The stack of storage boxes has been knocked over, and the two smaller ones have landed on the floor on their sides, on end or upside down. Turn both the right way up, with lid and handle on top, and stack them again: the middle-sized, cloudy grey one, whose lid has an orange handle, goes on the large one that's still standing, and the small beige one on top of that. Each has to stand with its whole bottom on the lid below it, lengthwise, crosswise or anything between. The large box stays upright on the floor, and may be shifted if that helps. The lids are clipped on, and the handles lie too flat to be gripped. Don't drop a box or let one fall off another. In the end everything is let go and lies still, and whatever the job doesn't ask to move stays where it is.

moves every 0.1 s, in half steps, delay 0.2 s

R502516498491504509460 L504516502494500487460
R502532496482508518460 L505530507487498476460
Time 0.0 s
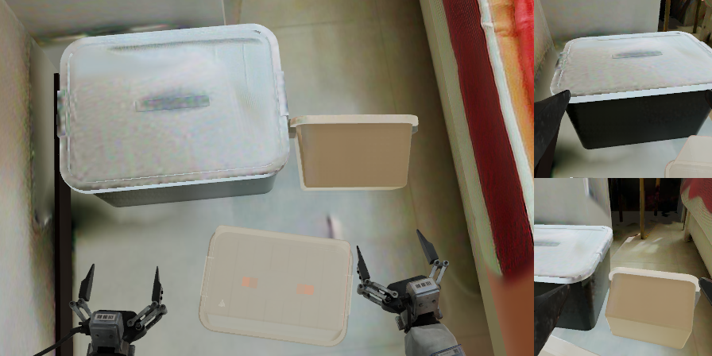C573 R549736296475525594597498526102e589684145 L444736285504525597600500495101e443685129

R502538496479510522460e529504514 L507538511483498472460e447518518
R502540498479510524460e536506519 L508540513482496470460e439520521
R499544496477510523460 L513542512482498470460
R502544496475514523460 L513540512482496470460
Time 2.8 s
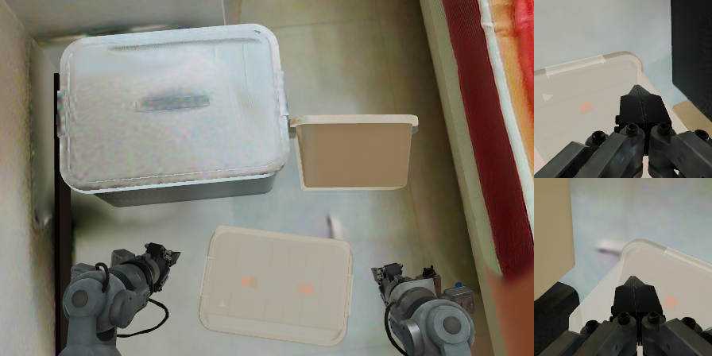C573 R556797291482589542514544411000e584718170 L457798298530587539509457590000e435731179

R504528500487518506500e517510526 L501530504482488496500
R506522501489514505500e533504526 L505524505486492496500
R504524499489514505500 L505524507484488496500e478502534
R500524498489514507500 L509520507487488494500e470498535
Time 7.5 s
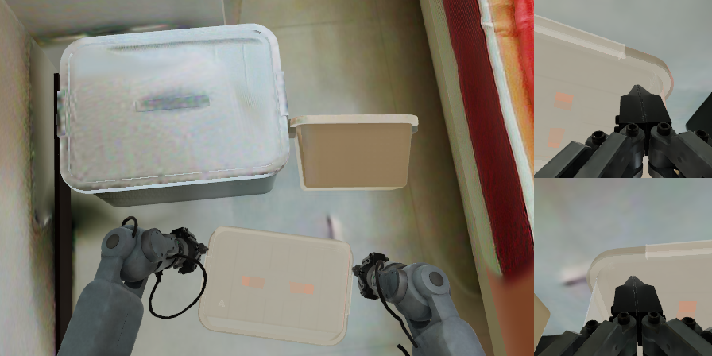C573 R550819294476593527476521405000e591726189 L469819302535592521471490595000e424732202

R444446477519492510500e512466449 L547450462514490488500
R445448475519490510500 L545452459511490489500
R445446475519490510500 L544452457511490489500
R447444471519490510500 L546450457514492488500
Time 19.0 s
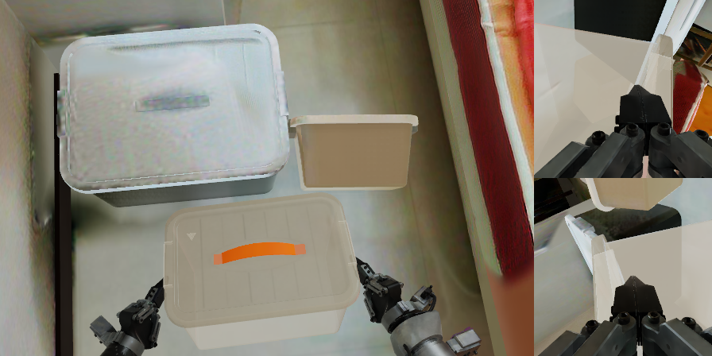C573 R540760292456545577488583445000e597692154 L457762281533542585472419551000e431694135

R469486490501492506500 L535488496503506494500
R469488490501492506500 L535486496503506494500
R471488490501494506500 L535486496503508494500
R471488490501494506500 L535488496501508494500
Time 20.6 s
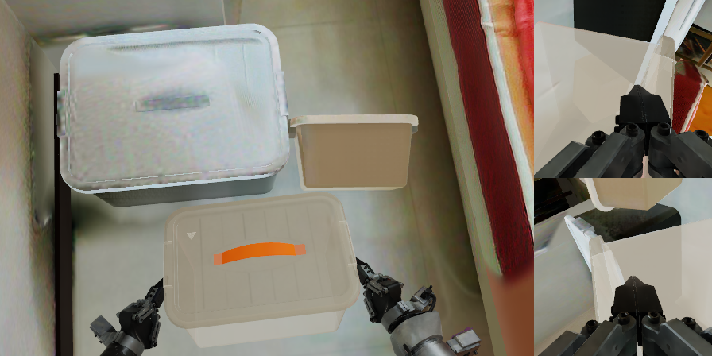C573 R540760292455545577487582445000e597692154 L457762281533542585472419551000e431694135

R471486490501494504500 L535488496503508494500
R469486492501494506500 L535488496503508494500
R471486492501494506500 L535488496501506494500
R471486490501494506500 L535486496501506494500
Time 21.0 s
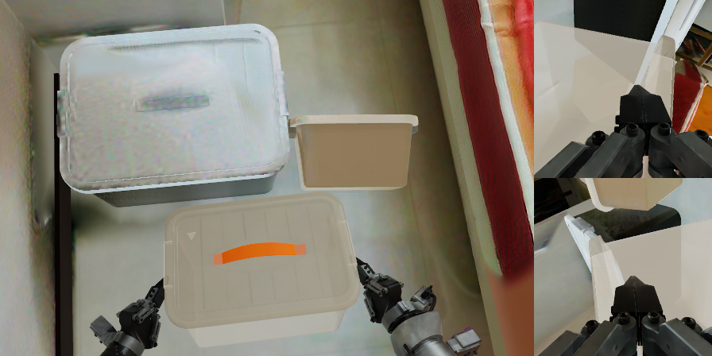C573 R540760292456545577488583445000e598692154 L457762281533542585472419551000e431694135

R469486490501494506500 L535486496503506494500
R469486490501494506500 L535486496503508494500
R471488490501494506500 L535488496503508492500
R471488492501492506500 L535488494501506492500
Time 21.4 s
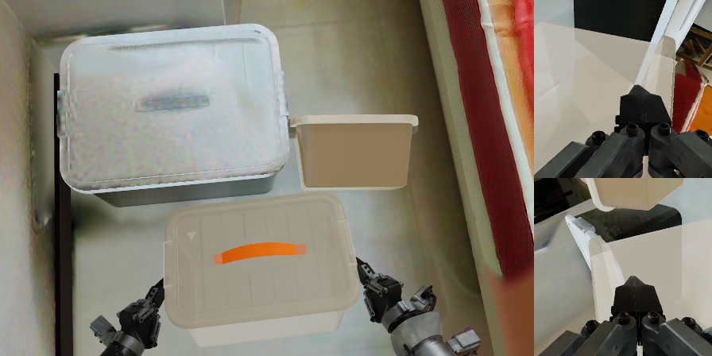C573 R540760292456545578488583445000e598692154 L457762281533542585472419551000e431694135

R469488490499492506500 L535488496501506494500
R469488490499492506500 L535486496501506494500
R471484492501494506500 L535486496503508494500
R471484492503494506500 L537486496503508492500
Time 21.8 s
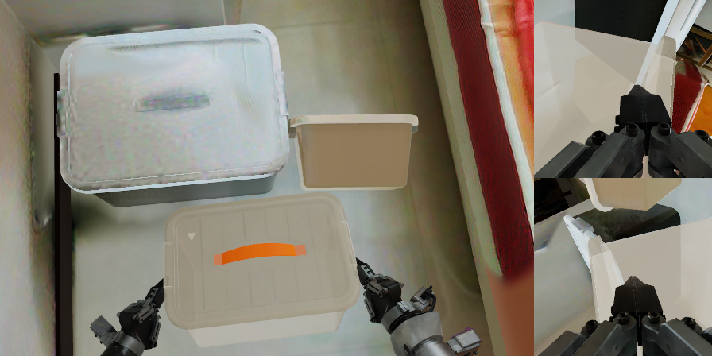C573 R540760291455545577488582445000e598692154 L457762281533542585472419551000e431694135

R471484492501494506500 L535486496503506492500
R469486492501492506500 L535488496501506494500
R469486492501492506500 L535488496501508494500
R471486492501494506500 L535486496503508494500
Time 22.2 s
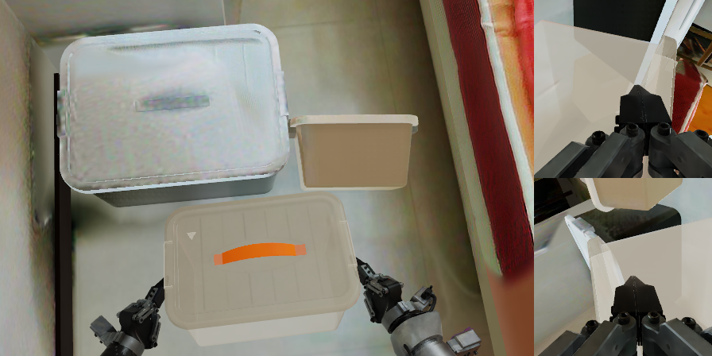C573 R540760292455545577488583445000e598692154 L457762281533542585472419551000e431694135

R471486492501494506500 L535486496503506494500
R469486492501494506500 L535486496503506494500
R469486492501492506500 L535486496501506492500
R471486492501492506500 L535486496501506492500
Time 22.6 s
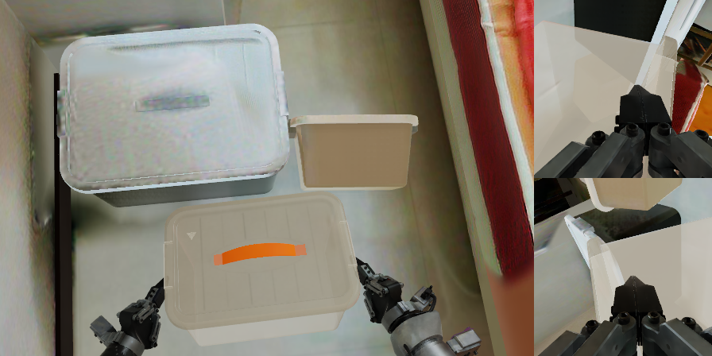C573 R540760292455545577487583445000e598692154 L457762281533542585472419551000e431694135

R471486492501494506500 L535488496503508494500
R469486492501494506500 L535486496503508494500
R469486492501492506500 L535486496503508494500
R469486490501492506500 L535488496501506494500
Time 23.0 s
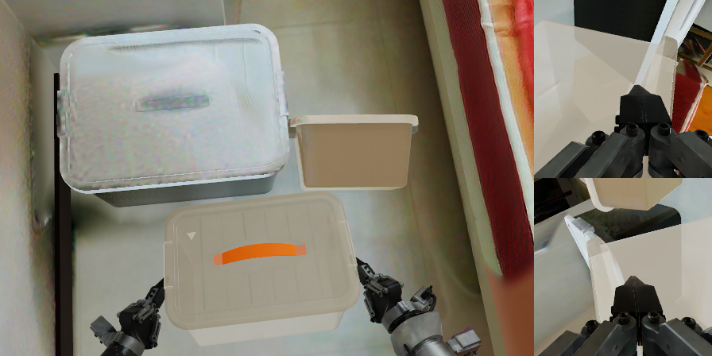C573 R540760292455545577487582445000e598692154 L457762281533542585472419551000e431694135

R469486490501492506500 L535488496501506494500
R471486490501494506500 L535486496503508494500
R471486490501494506500 L535486496503508494500
R469486492501492504500 L535486496503506494500
R469486490501492504500 L535488496501506494500
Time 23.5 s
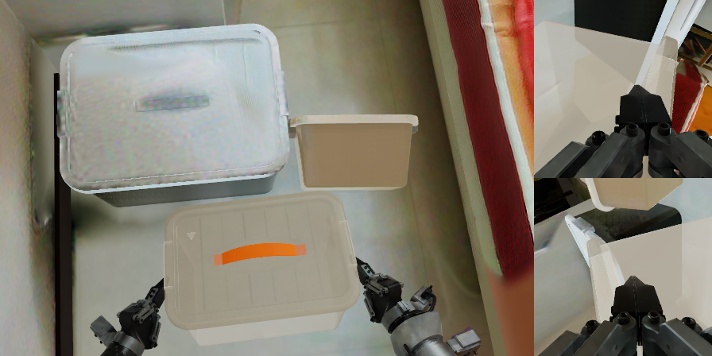C573 R540760292455545578487583445000e598692154 L457762281533542585472419551000e431694135

R471486490501494506500 L535486496501506492500
R471484492501494506500 L535486496503506492500
R469486492501494506500 L535486496503508494500
R469486492501494506500 L535488496501508494500
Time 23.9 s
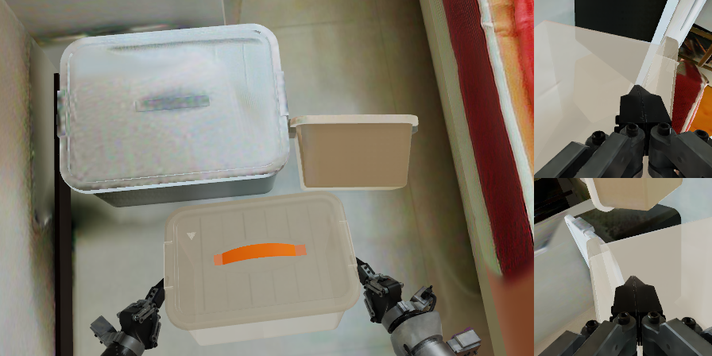C573 R540760292455545577488583445000e598692154 L457762281533542585472419551000e431694135

R471486490501494506500 L535490494501508494500
R469486490501492506500 L535486496503506494500
R469486490501492506500 L534486498503506494500
R469486490501494506500 L535486496501506492500
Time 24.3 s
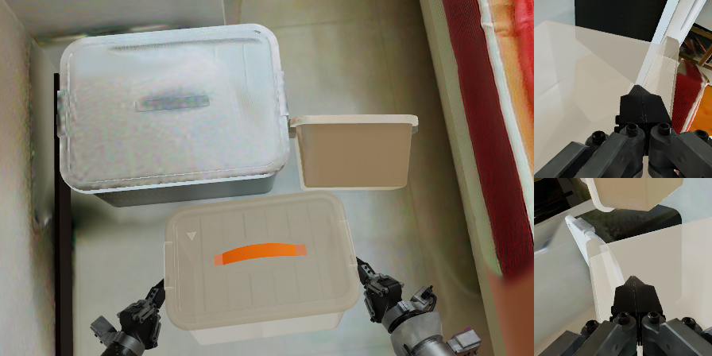C573 R540760292456545578488583445000e597692153 L457762281533542584472419551000e431694135

R469486490499494506500 L535488496501506492500
R469488490499492506500 L535488496503508494500
R469486492501492506500 L535486496503508494500
R469484492501494506500 L535488496503506494500
